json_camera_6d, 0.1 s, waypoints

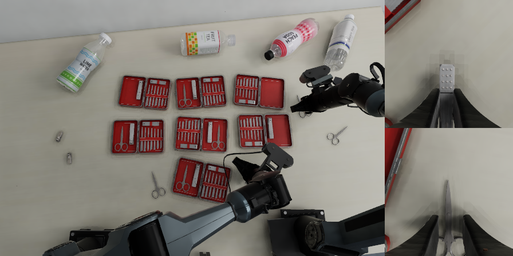R 372 -75 724, -5 7 100, 96 -27 7, 24. L 188 142 659, 13 9 99, 77 62 -16, 13. Camera 702, -1 -24 -97
{"right": {"position": [0.372, -0.075, 0.724], "rotation": [-0.274, -0.960, 0.050, 0.960, -0.270, 0.071], "gripper": 0.024}, "left": {"position": [0.188, 0.142, 0.659], "rotation": [0.629, -0.777, -0.016, 0.766, 0.623, -0.159], "gripper": 0.013}}

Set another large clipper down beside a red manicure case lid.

{"right": {"position": [0.370, -0.077, 0.731], "rotation": [-0.275, -0.961, 0.039, 0.960, -0.272, 0.064], "gripper": 0.024}, "left": {"position": [0.183, 0.146, 0.670], "rotation": [0.624, -0.781, -0.002, 0.772, 0.617, -0.151], "gripper": 0.000}}
